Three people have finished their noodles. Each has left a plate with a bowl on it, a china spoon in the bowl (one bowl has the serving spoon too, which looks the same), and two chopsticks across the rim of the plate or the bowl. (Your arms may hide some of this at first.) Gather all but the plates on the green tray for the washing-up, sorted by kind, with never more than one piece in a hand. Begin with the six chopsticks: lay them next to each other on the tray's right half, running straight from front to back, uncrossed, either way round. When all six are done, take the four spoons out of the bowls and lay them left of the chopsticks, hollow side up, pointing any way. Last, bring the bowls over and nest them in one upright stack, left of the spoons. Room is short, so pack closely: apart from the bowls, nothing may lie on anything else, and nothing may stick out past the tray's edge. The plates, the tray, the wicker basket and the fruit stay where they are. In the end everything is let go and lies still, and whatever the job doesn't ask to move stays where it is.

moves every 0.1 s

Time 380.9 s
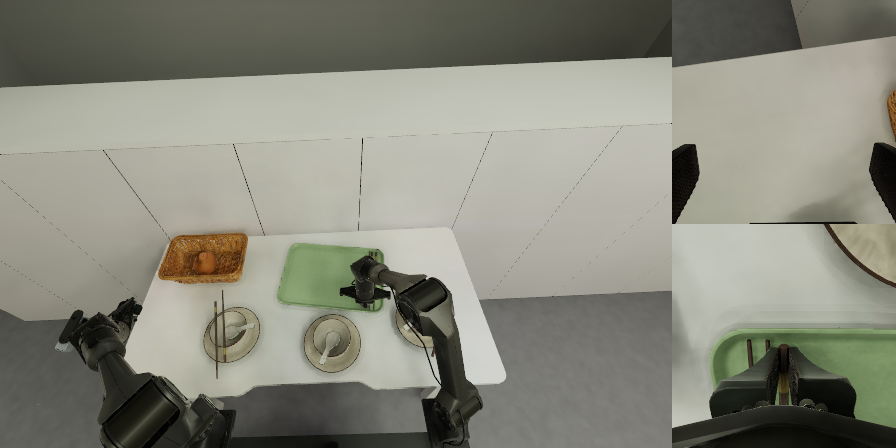C550 R515746361508600498401508515007 L348699323465587534524473593100

R499496503
R499496503
R499496503
R499497502
R499497501
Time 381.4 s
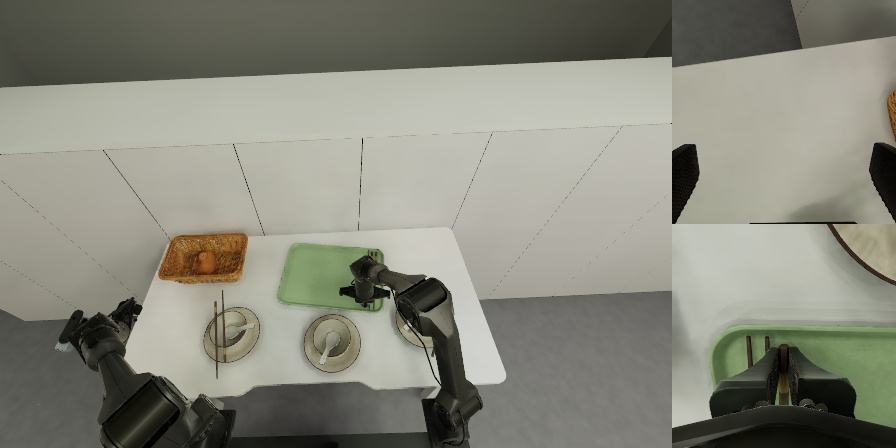C550 R515745362508600499401508514007 L348699323465587534524473593100

R499498501
hold
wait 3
R501504500
R502508500
R503509500
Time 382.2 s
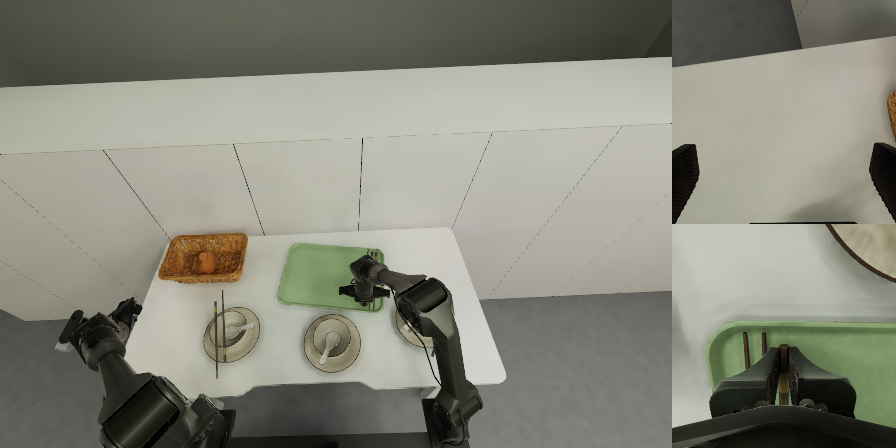C550 R514745363507600500401507514007 L348699323465587534524473593100

R504510498
R504509496
R504509496497501499494
R504508496497501498493
R504508496497501498494
